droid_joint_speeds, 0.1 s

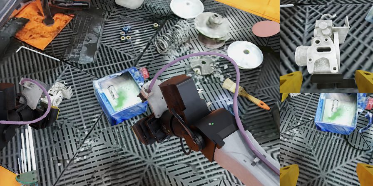R joints 31 88 75 -38 -4 -4, 347 -90 197, 50 37 -78, 59 -81 -1, 70. L joints -4 113 58 13 20 16, 479 220 45, 68 -39 -62, -49 -87 1, 66. Camera 5 -12 854, 54 -7 -84, -4 -100 5

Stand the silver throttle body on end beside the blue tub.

[0.00, 0.00, 0.00, 0.00, 0.00, 0.00, 0.25, 0.00, 0.10, 0.02, 0.07, 0.00, 0.00, 0.32]
